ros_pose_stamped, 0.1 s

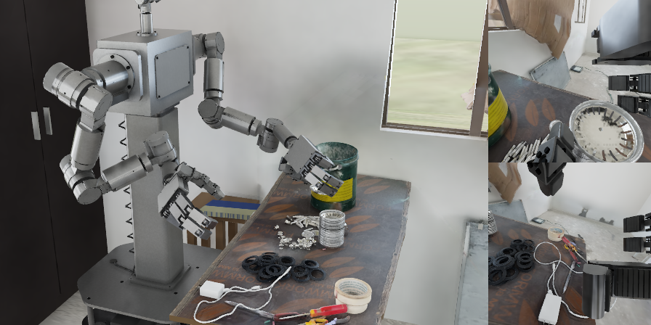R 378 -374 270, 88 29 -39, -11 90 42, 105, tips -60 -37 150, -93 -156 147, -70 -177 144, -6 -90 64. L 590 63 217, 45 51 -74, 84 -53 14, 71, tips -57 73 136, -79 164 130, -45 168 130, -11 105 33. Camera 951 -1673 926, -33 88 -34, 94 35 0
right_pose: {position: {x: 0.3780, y: -0.3743, z: 0.2703}, orientation: {x: 0.066, y: 0.830, z: 0.213, w: 0.511}}
right_gripper: {position: 0.1050}
right_thumb: {thumb_x: -0.0598, thumb_y: -0.0369, thumb_z: 0.1503}
right_index: {index_x: -0.0934, index_y: -0.1561, index_z: 0.1475}
right_middle: {middle_x: -0.0696, middle_y: -0.1766, middle_z: 0.1442}
right_ring: {ring_x: -0.0055, ring_y: -0.0898, ring_z: 0.0637}
left_pose: {position: {x: 0.5904, y: 0.0628, z: 0.2168}, orientation: {x: -0.804, y: -0.471, z: -0.344, w: 0.113}}
left_gripper: {position: 0.0712}
left_thumb: {thumb_x: -0.0566, thumb_y: 0.0726, thumb_z: 0.1355}
left_index: {index_x: -0.0785, index_y: 0.1642, index_z: 0.1303}
left_middle: {middle_x: -0.0454, middle_y: 0.1679, middle_z: 0.1295}
left_ring: {ring_x: -0.0109, ring_y: 0.1046, ring_z: 0.0325}

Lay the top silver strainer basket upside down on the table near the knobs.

right_pose: {position: {x: 0.3890, y: -0.3152, z: 0.2607}, orientation: {x: 0.013, y: 0.827, z: 0.340, w: 0.448}}
right_gripper: {position: 0.1070}
right_thumb: {thumb_x: -0.0598, thumb_y: -0.0371, thumb_z: 0.1502}
right_index: {index_x: -0.0937, index_y: -0.1565, index_z: 0.1475}
right_middle: {middle_x: -0.0698, middle_y: -0.1769, middle_z: 0.1442}
right_ring: {ring_x: -0.0055, ring_y: -0.0899, ring_z: 0.0638}
left_pose: {position: {x: 0.5610, y: 0.0401, z: 0.2320}, orientation: {x: -0.839, y: -0.489, z: -0.240, w: 0.010}}
left_gripper: {position: 0.0700}
left_thumb: {thumb_x: -0.0570, thumb_y: 0.0727, thumb_z: 0.1355}
left_index: {index_x: -0.0788, index_y: 0.1647, index_z: 0.1303}
left_middle: {middle_x: -0.0456, middle_y: 0.1684, middle_z: 0.1295}
left_ring: {ring_x: -0.0110, ring_y: 0.1046, ring_z: 0.0323}
